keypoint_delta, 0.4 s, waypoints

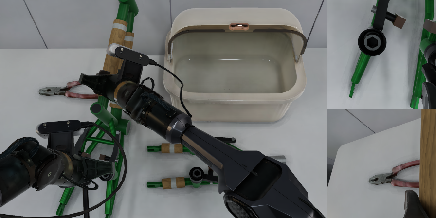R -175 681 521, -49 54 68, 79 60 10, 32. L -203 695 291, 7 95 31, 100 -8 3, 10. Camera 852, -5 84 54, 100 5 0

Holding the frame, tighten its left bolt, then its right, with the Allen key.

R500500500526519503474481497 L527497486487500504508500499
